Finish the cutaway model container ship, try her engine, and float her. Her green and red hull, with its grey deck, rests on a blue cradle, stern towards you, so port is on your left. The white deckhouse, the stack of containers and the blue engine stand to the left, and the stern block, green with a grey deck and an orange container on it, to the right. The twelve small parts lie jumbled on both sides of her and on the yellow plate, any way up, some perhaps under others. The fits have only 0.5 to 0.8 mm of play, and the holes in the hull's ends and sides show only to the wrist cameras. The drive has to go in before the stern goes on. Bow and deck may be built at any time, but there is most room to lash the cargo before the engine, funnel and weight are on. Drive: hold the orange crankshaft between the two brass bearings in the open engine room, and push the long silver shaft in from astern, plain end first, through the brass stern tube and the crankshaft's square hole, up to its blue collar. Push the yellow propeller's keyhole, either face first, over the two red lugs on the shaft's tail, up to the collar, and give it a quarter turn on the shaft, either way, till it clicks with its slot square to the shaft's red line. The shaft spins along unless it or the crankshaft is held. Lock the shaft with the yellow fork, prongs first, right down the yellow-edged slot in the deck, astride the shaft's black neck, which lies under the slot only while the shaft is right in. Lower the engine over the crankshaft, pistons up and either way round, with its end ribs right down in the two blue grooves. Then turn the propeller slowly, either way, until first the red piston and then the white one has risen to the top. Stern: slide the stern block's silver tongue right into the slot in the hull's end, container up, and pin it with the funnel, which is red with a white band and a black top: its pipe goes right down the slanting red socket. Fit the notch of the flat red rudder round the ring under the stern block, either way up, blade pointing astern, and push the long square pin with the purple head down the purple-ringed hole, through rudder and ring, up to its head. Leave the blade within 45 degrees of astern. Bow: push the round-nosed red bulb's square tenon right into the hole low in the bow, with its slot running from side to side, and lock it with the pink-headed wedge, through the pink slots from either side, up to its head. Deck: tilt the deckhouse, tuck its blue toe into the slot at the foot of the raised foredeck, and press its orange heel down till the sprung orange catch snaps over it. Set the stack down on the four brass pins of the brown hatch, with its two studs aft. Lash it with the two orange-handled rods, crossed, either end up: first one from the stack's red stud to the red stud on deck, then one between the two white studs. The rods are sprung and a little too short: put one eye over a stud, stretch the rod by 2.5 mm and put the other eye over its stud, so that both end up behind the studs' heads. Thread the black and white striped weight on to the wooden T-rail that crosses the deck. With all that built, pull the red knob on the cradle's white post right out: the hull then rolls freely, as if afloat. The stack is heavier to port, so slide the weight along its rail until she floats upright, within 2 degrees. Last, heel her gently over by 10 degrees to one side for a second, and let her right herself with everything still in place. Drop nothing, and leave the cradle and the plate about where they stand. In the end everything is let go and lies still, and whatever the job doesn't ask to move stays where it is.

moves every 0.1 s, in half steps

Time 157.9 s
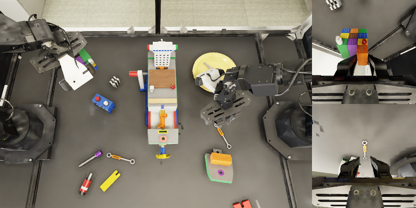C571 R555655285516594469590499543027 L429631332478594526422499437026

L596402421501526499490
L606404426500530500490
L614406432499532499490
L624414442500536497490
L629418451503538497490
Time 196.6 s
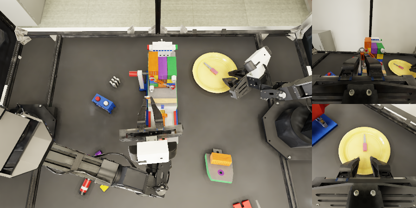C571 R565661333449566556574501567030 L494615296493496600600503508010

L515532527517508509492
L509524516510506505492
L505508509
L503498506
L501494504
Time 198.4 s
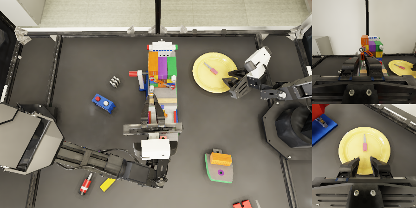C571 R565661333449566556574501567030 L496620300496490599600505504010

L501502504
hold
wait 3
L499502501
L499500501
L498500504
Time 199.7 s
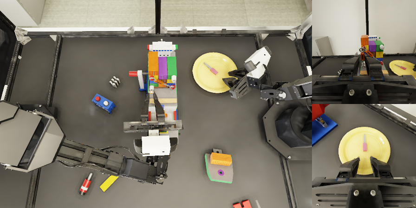C571 R565661333449566556574501567030 L496620301496489599600506504010

L498492504497500497492
L498488504
L498488504496500498492
L497486506
L497484506494500497492
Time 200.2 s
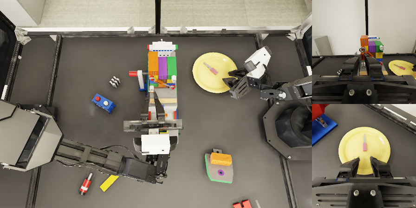C571 R565661333449566556574501567030 L496620302497491600600506504010

L498486504
L498486504
L500488503496498504492
L501488501496498507492
L503490503496498507492
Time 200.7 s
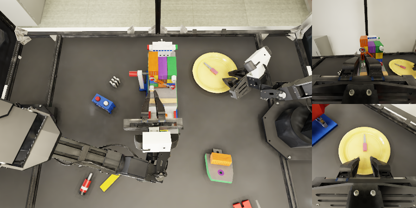C571 R565661333449566556574501567030 L496619303498493600600508503009

L503490503496498507492
L504490504496498507492
L504490504496498507492
L503490503497498506492
L500490503
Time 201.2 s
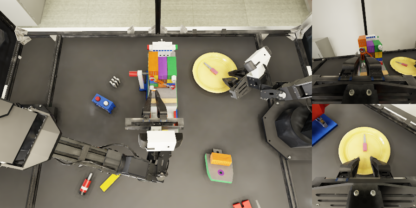C571 R565661333449566556574501567030 L497619303498494600599514503009

L501490501
L500490503
L500490503
L499492501
L499492501
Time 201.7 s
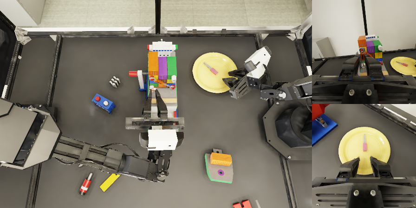C571 R565661333449566556574501567030 L497619303497494600599515503009

L500494500
L500496500
hold
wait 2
L506504500498500510492
L513510499498502518492
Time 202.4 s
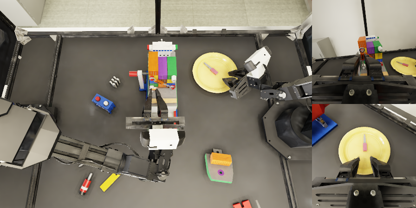C571 R565661333449566556574501567030 L497618303497495600598517504009

L516510502498500524492
L518512502499500525492
L518518505496500528492
L518518505495498530492
L518520505493498531492
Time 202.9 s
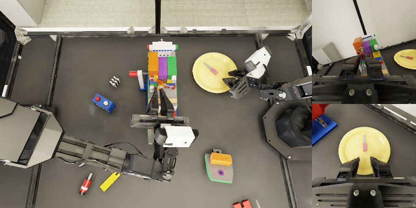C571 R565661333449566556574501567030 L501618304497499600593536503009

L518522505493498531492
L518520505493498531492
L517522503495498530492
L517522503495496530492
L517522503495496530492
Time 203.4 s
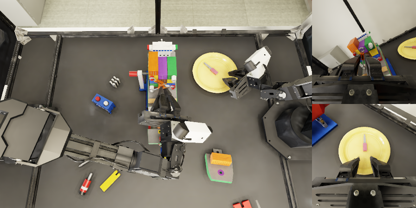C571 R565661333449566556574501567030 L504619305495503600583556503009

L514516506489500524492
L511508509481502518492
L510510510478502518492
L511504506477504513492
L508502503484502507492
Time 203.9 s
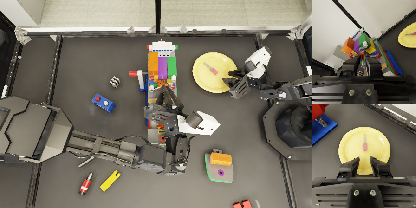C571 R565661333449566556574501567030 L506622307493516599572569494009

L507500499493502501492
L504498499
L506498497
L506498497
L504498499
L504500499
L503498497
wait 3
L501500499497504503492
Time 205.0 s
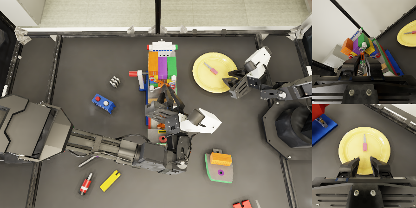C571 R565661333449566556574501567030 L507622307493518598572569492009

L504498499493506504492
L504502502493504507492
L501506501494500508492
L500506503497500506492
L501506501
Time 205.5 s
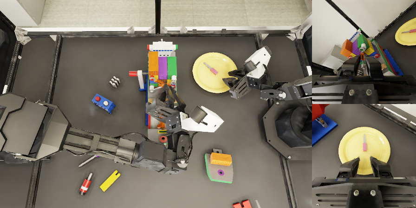C571 R565661333449566556574501567030 L507621307495521598571570488009

L501506501
L500506500
L500506500498498504492
L500506500
L500506503498498504492
L500508503498498507492
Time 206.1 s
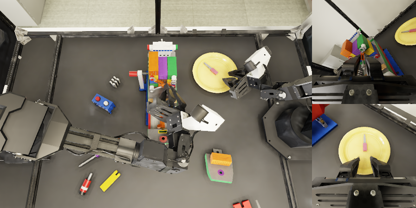C571 R565661333449566556574501567030 L508621308495523597570570488009

L500508503498496507492
L500506503497496506492
L500506503497496506492
L503506503498498507492
L503506503498498507492
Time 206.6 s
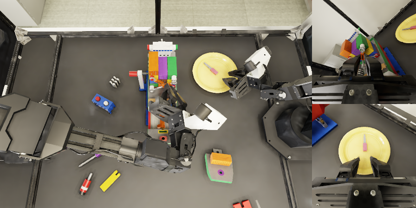C571 R565661333449566556574501567030 L508621308492524597567573487009

L503506503498498507492
L503506503500496506492
L501506501500498506492
L498506504498496504492
L500506506
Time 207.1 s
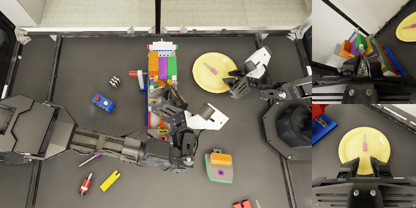C571 R565661333449566556574501567030 L508622308490524596565575488009

L500504506497496500492
L498504507496496498492
L497504506
L497504506
L497502506
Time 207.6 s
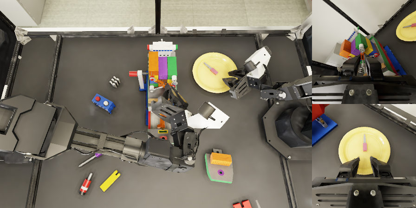C571 R565661333449566556574501567030 L508622308489526596566574488009

L498502507
L500502506
L498502507
L498500504
L498500504
hold
L500500506
L500500506
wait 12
L500498506501494499492
L500498508500488497492
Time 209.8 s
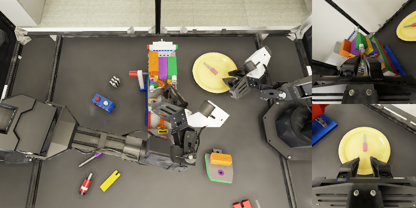C571 R565661333449566556574501567030 L508622309487527595567574489009

L501498507503486497492
L500498500504488499492
L500502497507490502492
L502500496508494503492
L500502494511494503492
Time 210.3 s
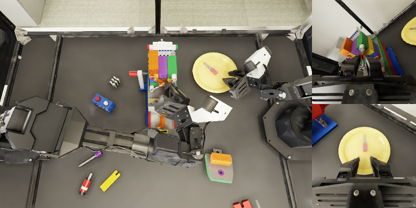C571 R565661333449566556574501567030 L508622310479524595569573497009

L502500493511496503492
L500502494508498503492
L499502493506500503492
L499502493
L497502491504504502492
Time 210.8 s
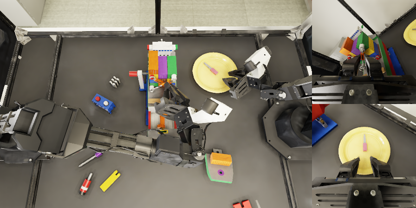C571 R565661333449566556574501567030 L508622310477520595568573501009

L497502491504504502492
L497502491
L497500494
L497500494
L497498494
L497498494
L497498494
L497498494
L497498494
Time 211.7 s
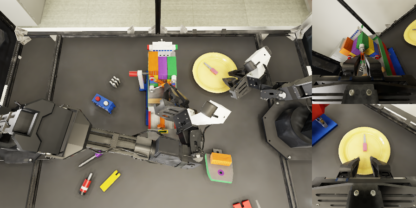C571 R565661333449566556574501567030 L507623309478518596568573502009

L497498494
L499500496
R490506512501498501500 L502498490500500500522
R479514525503496503500 L505498485500500500522
R470522536 L506498483500500500516
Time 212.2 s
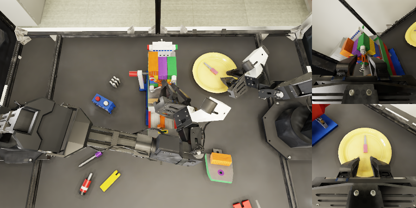C571 R563662335448565555573501568030 L507622311476518595569573503029

R466528540503496503500 L508502476
R472526532 L511506465498506504500
R478520526 L514506457498506504500
R484512518 L518504440500506503500
R488508514 L517500427500506503500
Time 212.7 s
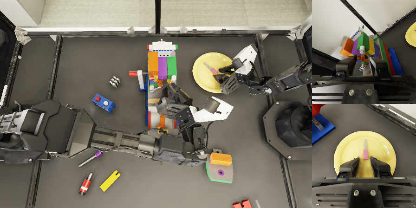C571 R558667340446564555572500570030 L508622309474519595568573504030

R494506511 L500496404490510498509
R494506511 L481492389480512497509
R495504510 L448498371461514490505
R496502507 L420502359448516486500
R498500507 L404516354441518484500
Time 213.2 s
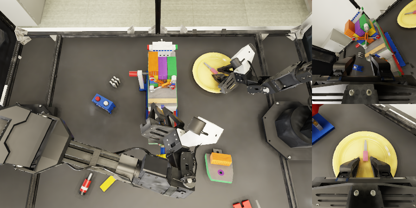C571 R557668341446564555572500570030 L499623290480542588573567485038

R500500506 L400528352437520485500
R500500506 L397542355437520488500
R498500504 L396550356438518487500
R498500504 L396558359440518488500
L396560359440518488500
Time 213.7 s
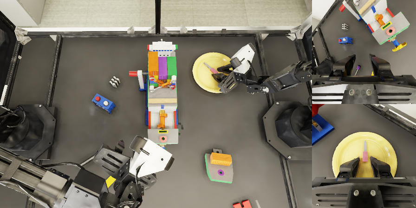C571 R557667341446564555572501569030 L478632264496579561578541452038

L396566365441518490500
L397570366444518490500
L402574378448518491500
L408574387454518491500
L422570408462514494500
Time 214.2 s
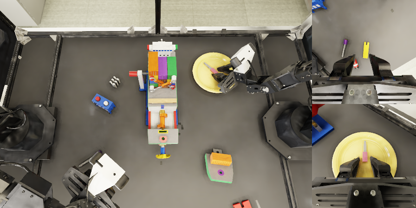C571 R557667341446564555572501569030 L460646242509597524576509435038

L432568421469514496500
L451558445480512497500
L463552461489510500500
L472536476496510501500
L478524482498508504500
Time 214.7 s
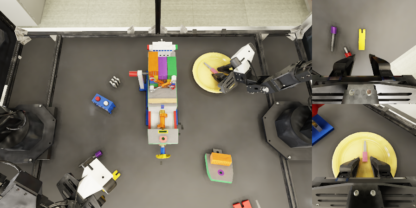C571 R557668341446564555572501569030 L455654234514598511574496433038

L478518485503508506500
L478518485503508506500
L478516485503508506500
L478516488503508506500
L482514489503506506500
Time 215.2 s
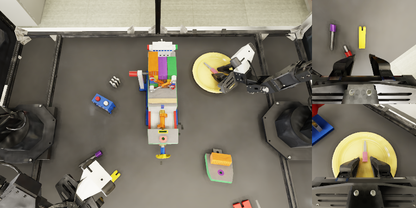C571 R557668341446564555572501569030 L454655233513599511573498432038

L489510494503504503500
L494506497
hold
hold
hold
hold
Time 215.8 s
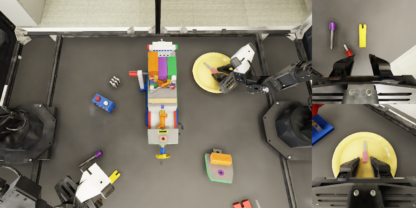C571 R557668341446564555572501569030 L453656233512599511572499431038

R500500500500500500470
R500500500500500500470
R500500500500500500484
R500500500500500500488
R500500500500500500488
R500500500500500500488
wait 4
R500482503
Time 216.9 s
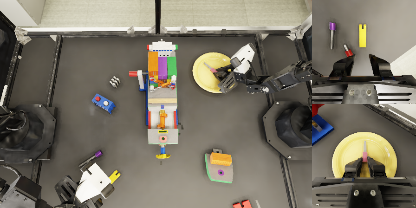C571 R557667341447564555572501569013 L453656233513599511572499431038

R499464501
R491448517502498493490
R483442532502498487490
R465456563494490470490
R467478567491490467490
